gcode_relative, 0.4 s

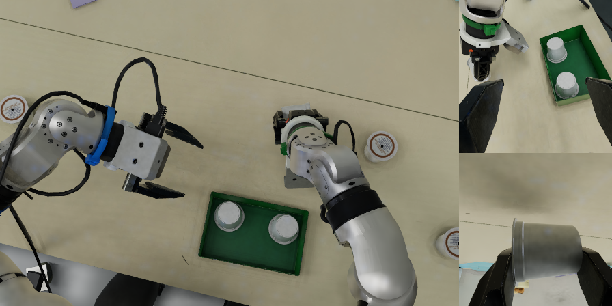R 412 -60 63, 57 18 -80, -33 94 -2, 45. L 249 64 193, 6 -83 -56, -98 6 -21, 65. Camera 133 -35 846, 23 7 -97, 31 -95 0

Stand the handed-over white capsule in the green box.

T1 G91 G1 X-43.9 Y20.5 Z18.0 A11.4 B4.0 C1.6 S34.0
T2 G91 G1 X0.0 Y0.0 Z0.0 A0.0 B0.0 C0.0 S66.3
